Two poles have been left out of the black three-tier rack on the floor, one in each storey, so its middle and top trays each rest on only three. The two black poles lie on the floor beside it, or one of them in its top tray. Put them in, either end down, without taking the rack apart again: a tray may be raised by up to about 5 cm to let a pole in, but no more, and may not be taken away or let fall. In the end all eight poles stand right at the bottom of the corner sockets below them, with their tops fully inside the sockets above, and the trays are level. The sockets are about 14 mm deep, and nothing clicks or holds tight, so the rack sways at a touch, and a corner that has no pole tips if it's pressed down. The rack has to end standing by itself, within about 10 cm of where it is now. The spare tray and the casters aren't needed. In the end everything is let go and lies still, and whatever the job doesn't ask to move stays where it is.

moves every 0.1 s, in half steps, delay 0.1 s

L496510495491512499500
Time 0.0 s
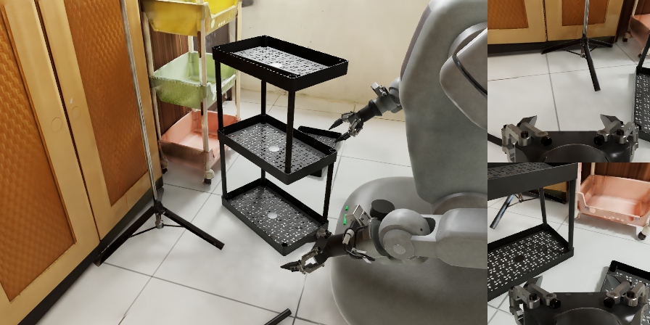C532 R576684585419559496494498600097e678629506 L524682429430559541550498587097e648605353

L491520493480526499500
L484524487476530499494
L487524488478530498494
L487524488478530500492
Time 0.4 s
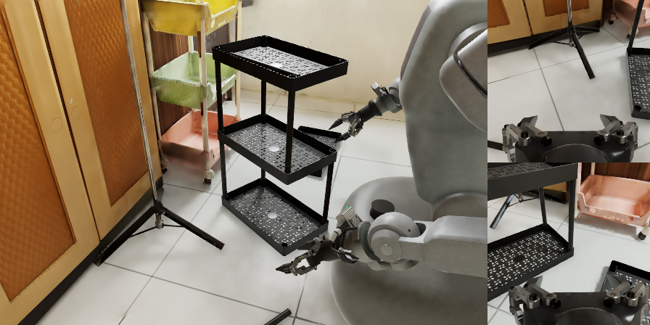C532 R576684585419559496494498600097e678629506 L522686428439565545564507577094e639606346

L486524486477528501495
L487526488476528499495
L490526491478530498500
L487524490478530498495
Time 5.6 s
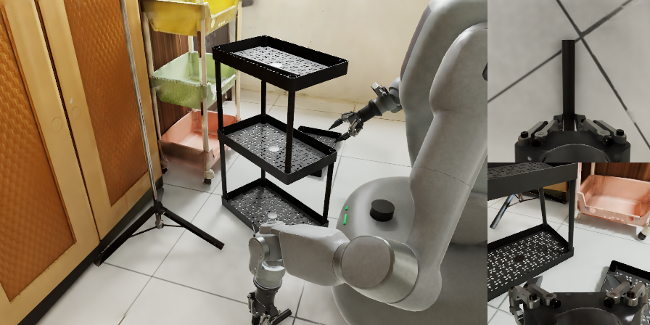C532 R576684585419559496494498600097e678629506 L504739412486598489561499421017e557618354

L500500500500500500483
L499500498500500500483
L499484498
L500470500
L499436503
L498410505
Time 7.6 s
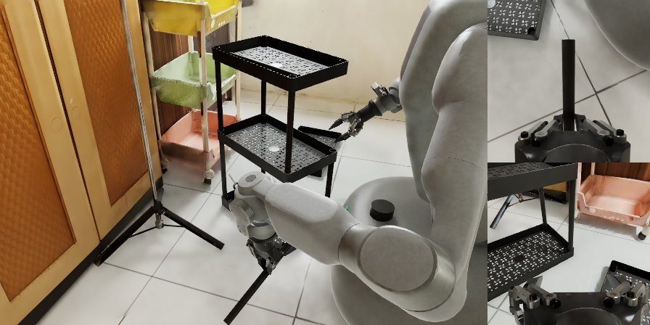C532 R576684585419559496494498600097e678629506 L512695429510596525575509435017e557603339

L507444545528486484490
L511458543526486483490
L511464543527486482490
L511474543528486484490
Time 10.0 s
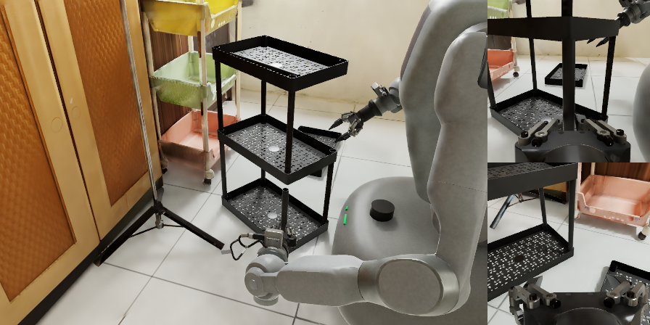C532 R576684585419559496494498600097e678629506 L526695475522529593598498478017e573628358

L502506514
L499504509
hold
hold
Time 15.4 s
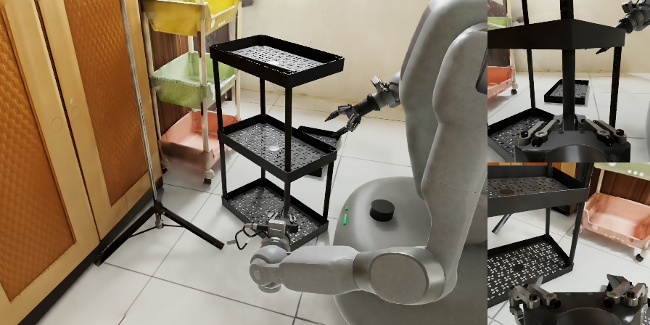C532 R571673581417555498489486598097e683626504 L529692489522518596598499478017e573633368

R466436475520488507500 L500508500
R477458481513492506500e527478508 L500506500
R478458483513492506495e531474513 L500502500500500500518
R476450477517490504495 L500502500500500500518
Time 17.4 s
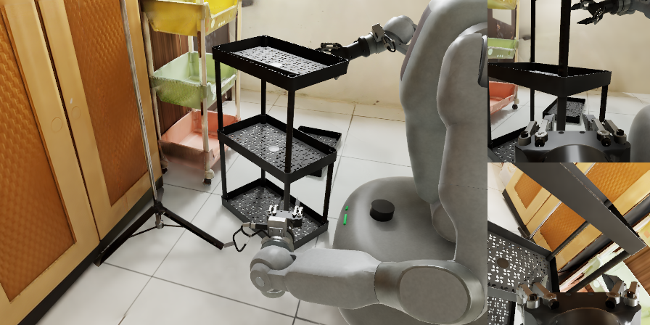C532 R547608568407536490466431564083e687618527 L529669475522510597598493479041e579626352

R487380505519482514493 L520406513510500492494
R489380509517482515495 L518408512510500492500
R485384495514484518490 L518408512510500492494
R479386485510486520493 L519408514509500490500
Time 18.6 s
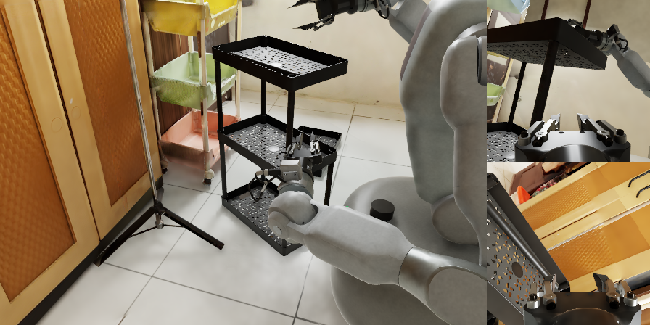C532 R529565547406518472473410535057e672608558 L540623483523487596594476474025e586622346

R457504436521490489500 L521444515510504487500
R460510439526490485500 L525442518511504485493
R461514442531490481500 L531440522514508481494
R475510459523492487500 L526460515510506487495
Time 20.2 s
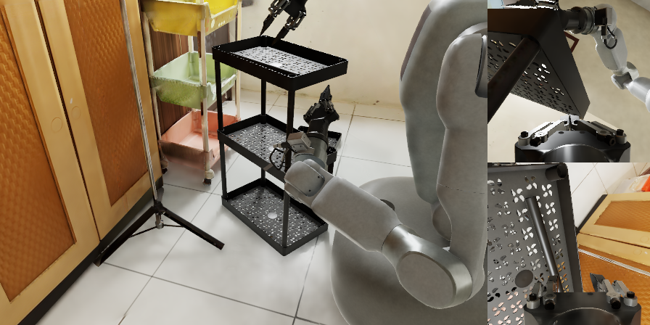C532 R511575523440579490430442460047e639505572 L556600507530454584574456449000e586636370

R495508498531488476495 L499498530
R492506497530488479500 L500502511
R490518497529488480500 L499504503
R489530500529490480500
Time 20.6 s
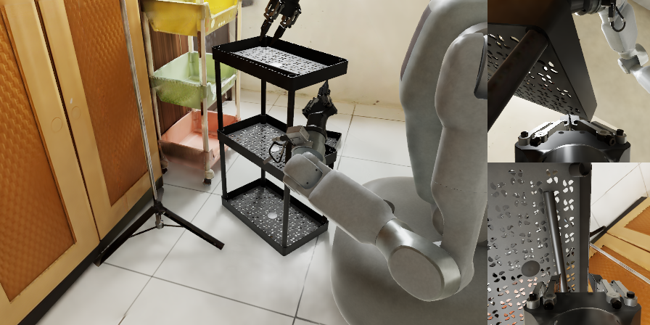C532 R511578522454589504426464443042e627493562 L555599512530454584574456449000e585637374

R489534500517494489500
R490528497507496497500
R494524500
R496522502
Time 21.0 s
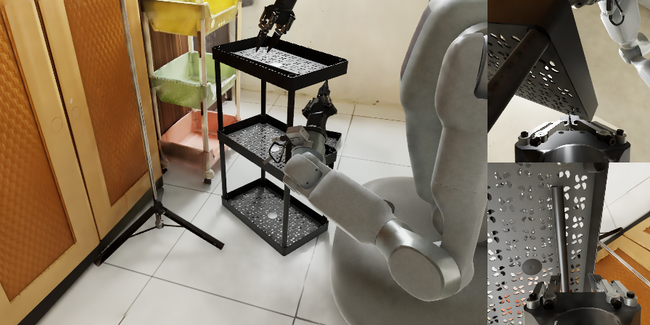C532 R509584522459591511427475437042e618489556 L555599512530454584574456450000e585637374

R499518503 Le490496491
R498516501 Le490496491
R498516501
R498516501
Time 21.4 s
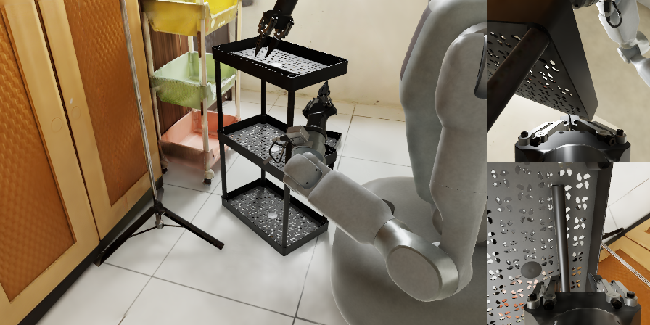C532 R508587523459591511427475437042e616490557 L555599513530454584574456450000e584637374

R499516503
R501512502
R500506500
hold
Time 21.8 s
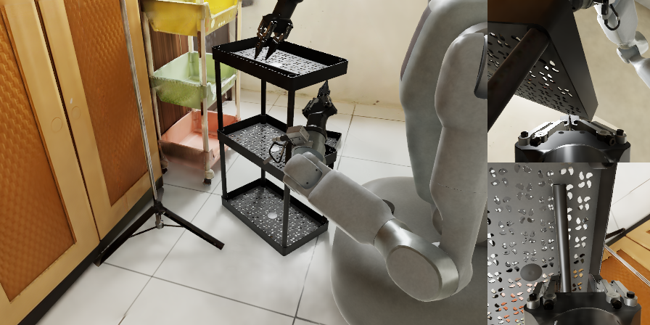C532 R508589523459591511427475437042e615490557 L555599512530454584574456450000e584637374

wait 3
R505506507500496500500
R512510514500492500500
R513520512
R506524504
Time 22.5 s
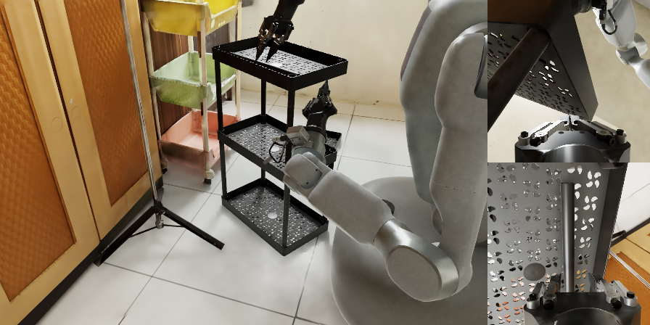C532 R509590524459591510429475434042e616491559 L555599512530454584574456450000e583637374

R503524501499500498495
R503520501499500498495
R503508501500500500460
R503504501500500500462
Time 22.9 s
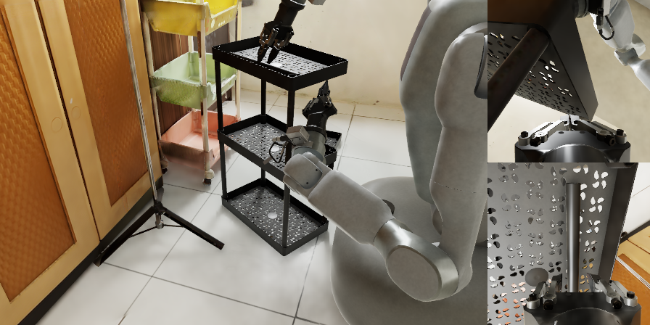C532 R509594524459591510429475434032e615493560 L555599512530454584574456450000e583637374

R503502501500500500475
R501500502500500500483
R501500502500500500483
R501500502500500500483
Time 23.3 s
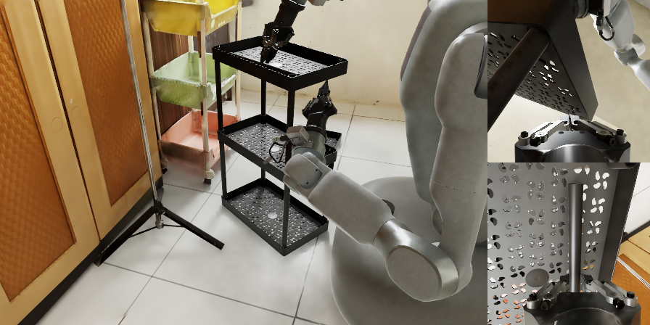C532 R509594525459591510429475434017e616492560 L555599512530454584574456450000e583637374

R502486499
R502470499
R497434499
R496406500
R491432499
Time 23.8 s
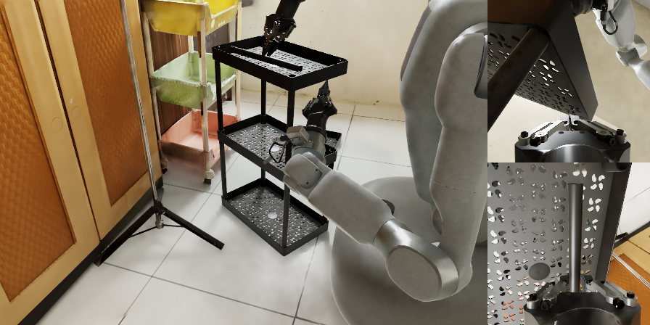C532 R511587525461591510428477434018e618492559 L555599512530454584574456450000e583637374

R491472499
hold
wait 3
R499484498486496508490
R498468496474492517490
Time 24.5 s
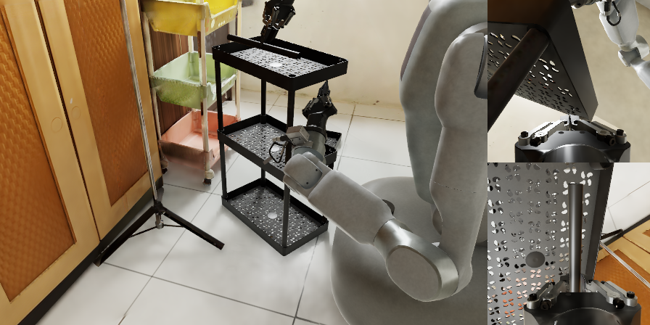C532 R509580524459591508430474434018e622492560 L555599512530454584574456450000e583637374

R498462501468494522490
R503468501467494520490
R504476505469494519490
R505478507470494521490
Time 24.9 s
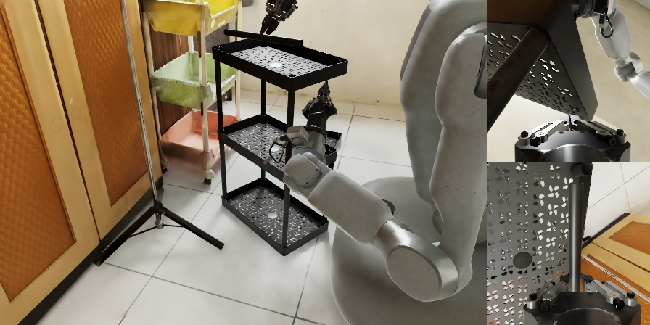C532 R509573524447584487438451438018e633504571 L555599512530454584574456450000e583637374

R510486509468494522490
R513490512468496522490
R518492517467498520490
R520490518467498520490
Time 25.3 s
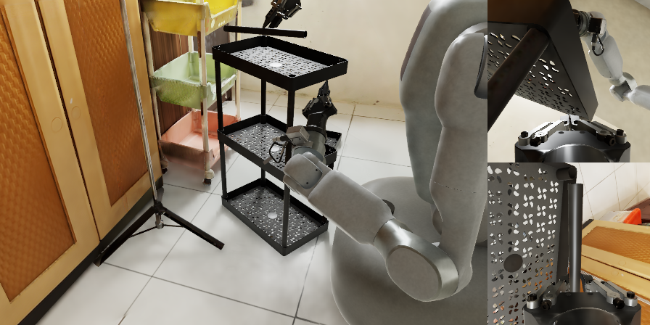C532 R511569525436570468450430449018e646524581 L555599512530454584574456450000e583637374

R524488523466498522490
R529486525466500522490
R534484531466502522490 Le491496493
R540480534468502522490 Le491496493
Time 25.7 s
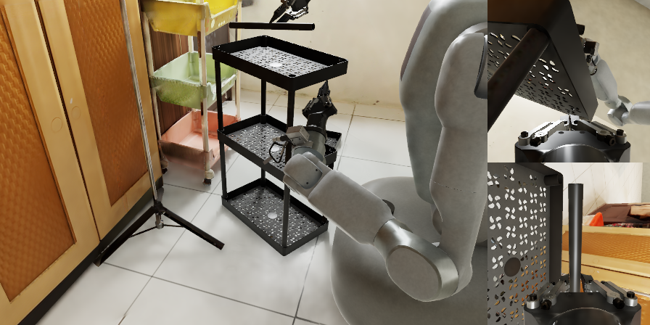C532 R516566530428551453462414465018e658551583 L555599512529454584574456450000e583637373

R548476539467506520490
R551470542468508522490
R535476527478506515490
R539484527481506512490
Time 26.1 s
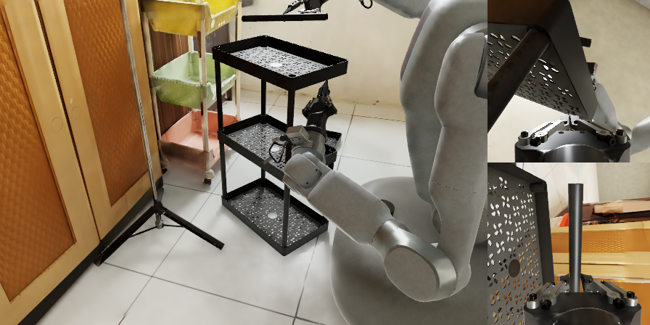C532 R525562538421530447473405485018e667582576 L555599512530454584574456450000e582637373

R553484530479508511490
R551484535479510511490
R553486530480510510490
R561490529479510506490
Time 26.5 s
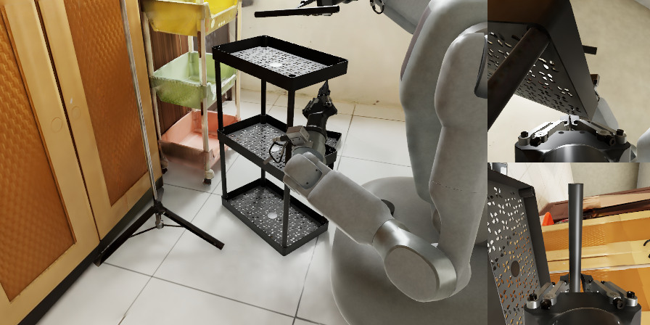C532 R534560543416518448479402500018e672598566 L555599512530454584574456450000e582637373

R566494529479512506490
R567500522480514504490e522568420
R571506515478514500490e525558417
R571506510480512497490
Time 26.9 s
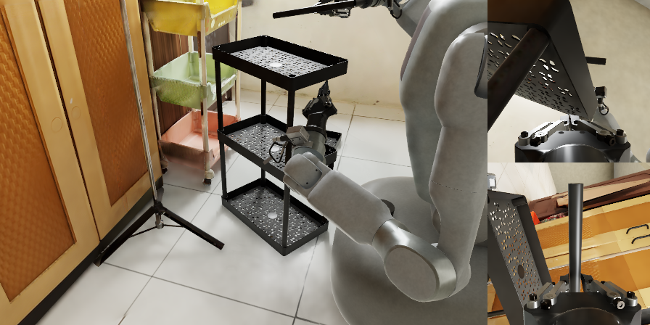C532 R548560548412509453481403516018e677610551 L555599512530454584574456450000e582637373

R567518501481510495490
R563526490480510493490
R562530483478510489490
R554536474480506489490e563480416
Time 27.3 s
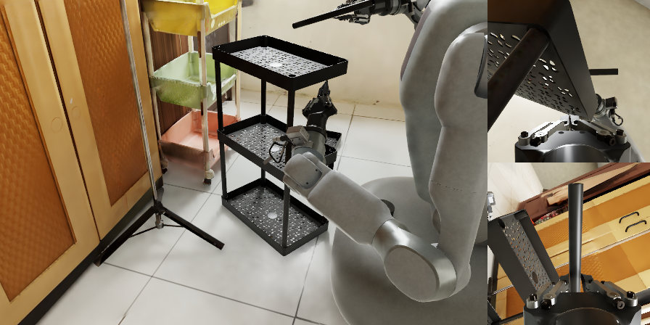C532 R561564548410506457478408532018e685615534 L555599512530454584574456450000e582637373

R545542467482502488490e569466420
R541548462481502486490
R525530477489502489490
R519532473487500490490e539464458
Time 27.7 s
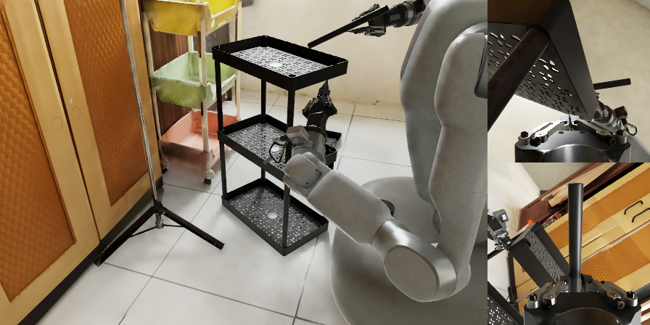C532 R570572542410509458471415544018e696611519 L555599512530454584574456450000e582637373

R521544461484496487490e548452453
R524556453481496484490
R515534468488496492490
R511536468488496492490e527462476
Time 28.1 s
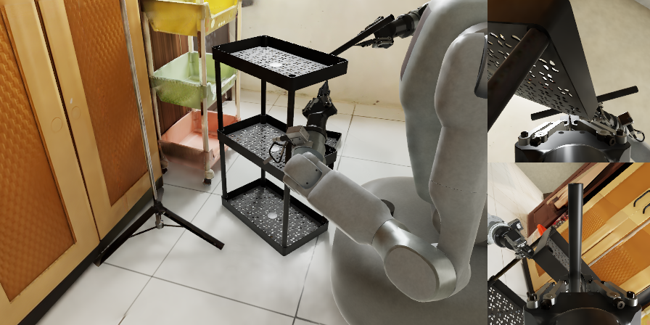C532 R574580535411512455463423551018e703604510 L555599512530454584574456450000e582637373

R509548459483492485490e533448480
R512556454481492484490
R509554453479490485490 L500496500
R508556451475488482490e522454506 L500492500
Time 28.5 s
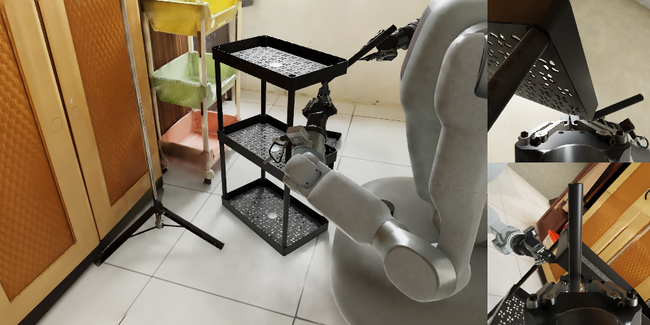C532 R577590528415515450454432558018e708597506 L555599512530454584574456450000e582637373

R505544464481490486490e523452519 L500492500
R504548466481488484490 L498490501
R500558463477486479490 L498488501
R500540474484490487490 L497490499
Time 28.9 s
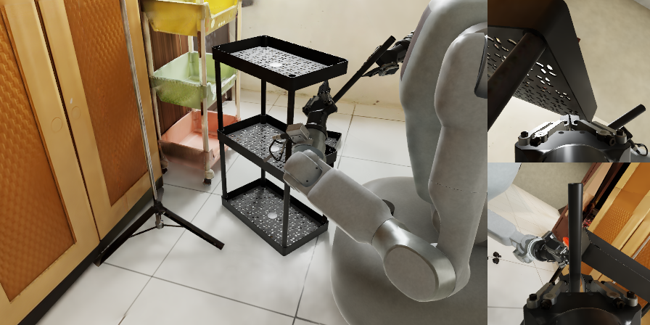C532 R578600520421516441443447563018e711590509 L555597513530454584574456450000e582637373

R498536479484490487490e504470552 L497492499
R498548479478486483490e500466574 L498490501
R500538483484488487490 L498492501
R494532491490492491490 L499494498
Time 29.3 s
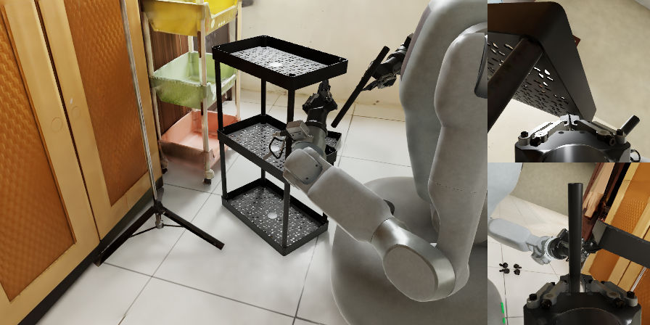C532 R578609516427516433433462564018e711586519 L555596513530454584574455450000e582637373

R491532493491494493490
R491534493491494493490e488490550
R491528495491494493490e491484547
R496524495496496495490
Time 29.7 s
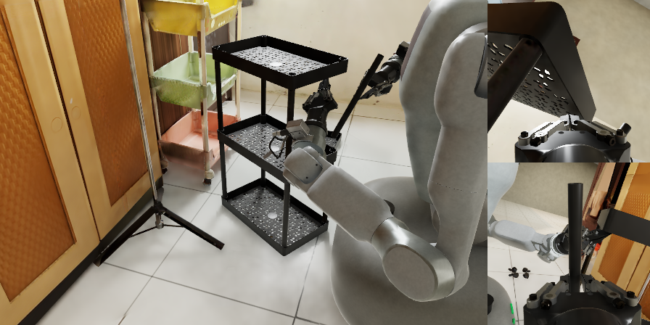C532 R576615515431515430429469563018e709586527 L555595513530454584574456450000e581636373

R496518500
R496514500
R496512500
R495512498
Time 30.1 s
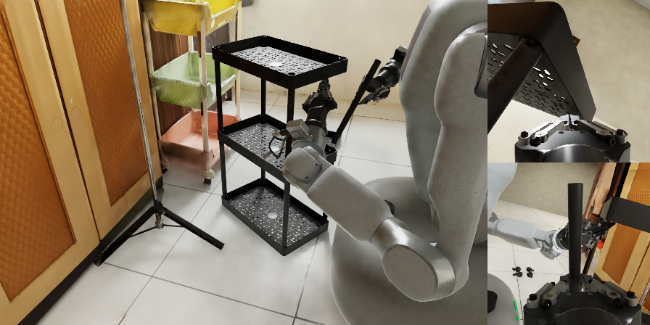C532 R576618515431516429428471563018e708586530 L555595513530454584574456450000e581636373

R496512500
R496510500
R496506500
hold
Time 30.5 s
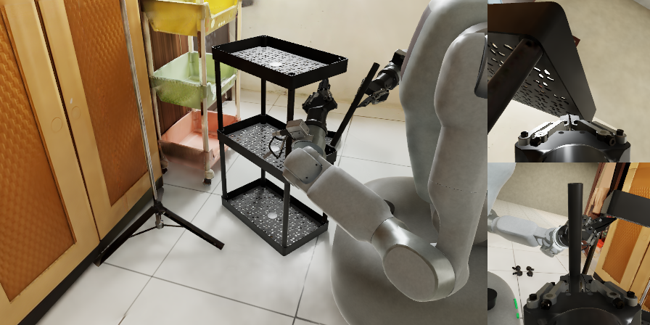C532 R575620515431516429428471563018e707587530 L555595513530454584574456450000e581636373

hold
hold
R498510494
R495522489
R497518493
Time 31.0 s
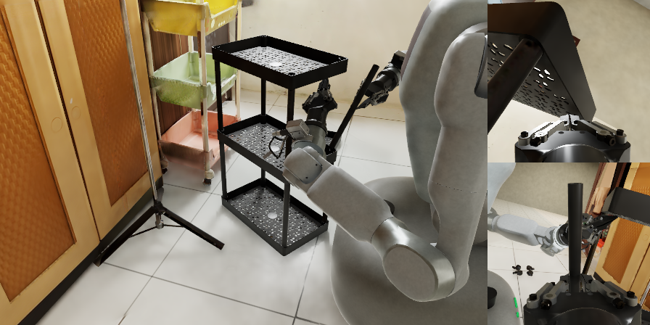C532 R575622514432516429428470563018e707587530 L555595513530454584574456450000e581636373

R498510496
R502506499
R504502498
R506500500499500498490
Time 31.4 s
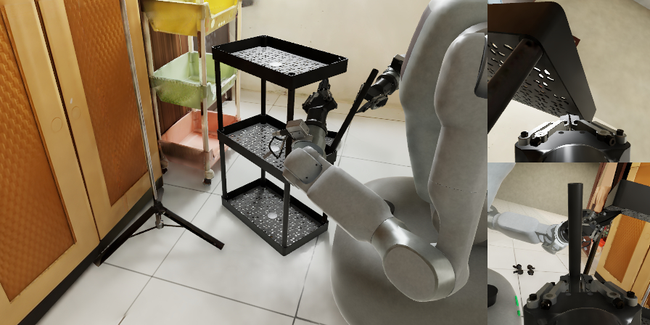C532 R575624514432515429428471563018e707588530 L555595513530454584574456450000e581636373

R508500499500500496490
R498498501499502492490
R489498500498502490490
R491496499500500494490
